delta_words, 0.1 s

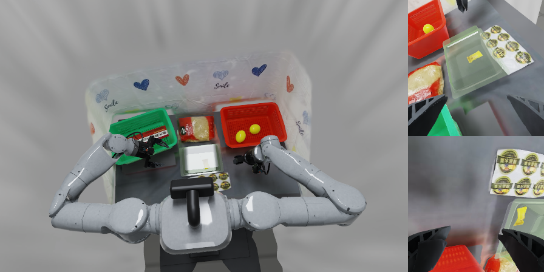R 168 1095 421, -38 92 14, -91 -34 -23, 66. L -215 1035 429, 70 71 7, -21 30 -93, 78. Camera 1195, -2 89 46, 100 2 0

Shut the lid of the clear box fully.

R open 1 L right 1 up 2 away 1 tipaway 0 open 1
